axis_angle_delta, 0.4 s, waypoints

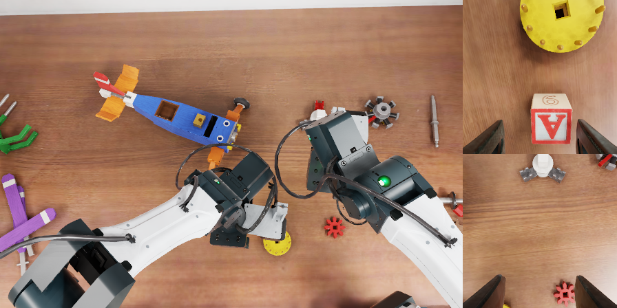R 271 -157 190, 48 -5 -88, -15 -99 -2, 50. L 195 6 48, 0 -19 -98, -99 14 -2, 52. Camera 24 20 904, 36 0 -93, -3 -100 -1

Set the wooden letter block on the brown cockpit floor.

right position: 0.0 0.0 0.0; rotation: -0.60 0.24 -0.76 0.5; gripper: 5.0
left position: -0.6 0.1 -1.1; rotation: 0.47 0.87 -0.14 2.2; gripper: 5.2
